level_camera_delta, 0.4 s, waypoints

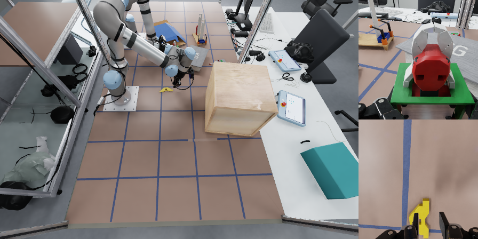R -22 925 832, -34 94 -4, 14 1 -99, 32. L -14 890 1205, 89 38 27, 29 -2 -96, 80. Camera 993, 2 87 49, 100 -2 0

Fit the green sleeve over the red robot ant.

R500500500500500500501 L500500500500500500509
